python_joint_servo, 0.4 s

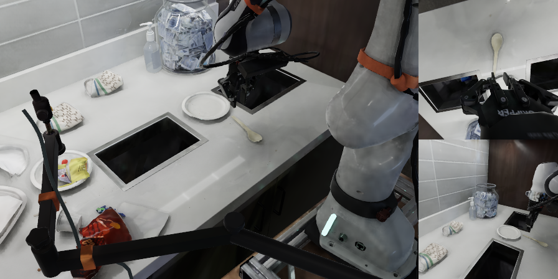R joints -9 4 0 -148 2 154 -2, 440 -72 76, 1 0 -100, 17 99 1, 31. Camera -218 600 726, 58 -49 -65, -64 -77 1
arm.servo_j([-0.165, 0.071, 0.002, -2.590, 0.037, 2.686, -0.033])
arm.gripper.move(0.031)

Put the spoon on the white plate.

arm.servo_j([-0.166, 0.106, 0.005, -2.709, 0.053, 2.838, -0.032])
arm.gripper.move(0.030)
